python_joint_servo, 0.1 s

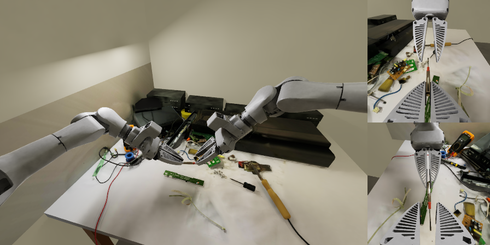R joints 21 -64 -103 -116 54 -32 40, 324 -35 128, 4 61 -79, 100 -7 0, 39. L joints 37 55 41 -97 -28 16 -69, 329 45 104, -3 -81 -59, -100 4 0, 9. Base. Camera -115 28 586, 84 0 -54, 0 -100 0
right.servo_j([0.365, -1.113, -1.791, -2.022, 0.943, -0.566, 0.697])
right.gripper.move(0.039)
left.servo_j([0.642, 0.957, 0.712, -1.687, -0.485, 0.276, -1.212])
left.gripper.move(0.009)
base.move(0.000, 0.000, 0.000)

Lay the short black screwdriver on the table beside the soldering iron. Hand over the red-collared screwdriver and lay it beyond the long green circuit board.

right.servo_j([0.360, -1.105, -1.790, -2.016, 0.939, -0.555, 0.697])
right.gripper.move(0.038)
left.servo_j([0.607, 0.957, 0.773, -1.668, -0.505, 0.250, -1.210])
left.gripper.move(0.000)
base.move(0.000, 0.000, -0.001)
